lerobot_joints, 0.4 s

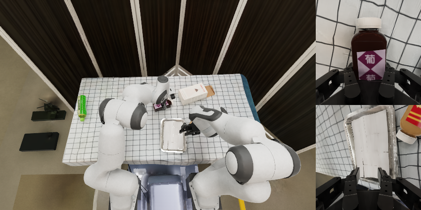R joints 30 -18 -29 -169 48 143 -73, 303 -145 118, -2 57 -82, -21 -80 -56, 37. L joints -15 37 -10 -109 11 144 -4, 563 -13 23, -2 1 -100, -96 -28 1, 46. Camera -118 13 1253, 49 1 -87, -3 -100 -2
{"right_j1.pos": 30.1, "right_j2.pos": -17.9, "right_j3.pos": -29.2, "right_j4.pos": -169.1, "right_j5.pos": 48.0, "right_j6.pos": 143.5, "right_j7.pos": -72.7, "right_grip.pos": 44, "left_j1.pos": -14.8, "left_j2.pos": 36.7, "left_j3.pos": -10.1, "left_j4.pos": -109.1, "left_j5.pos": 10.8, "left_j6.pos": 143.7, "left_j7.pos": -3.6, "left_grip.pos": 54}

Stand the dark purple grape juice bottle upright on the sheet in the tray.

{"right_j1.pos": 29.4, "right_j2.pos": -7.1, "right_j3.pos": -32.3, "right_j4.pos": -153.1, "right_j5.pos": 49.1, "right_j6.pos": 123.8, "right_j7.pos": -55.7, "right_grip.pos": 100, "left_j1.pos": -14.5, "left_j2.pos": 36.4, "left_j3.pos": -10.3, "left_j4.pos": -109.6, "left_j5.pos": 10.5, "left_j6.pos": 145.1, "left_j7.pos": -3.2, "left_grip.pos": 7}
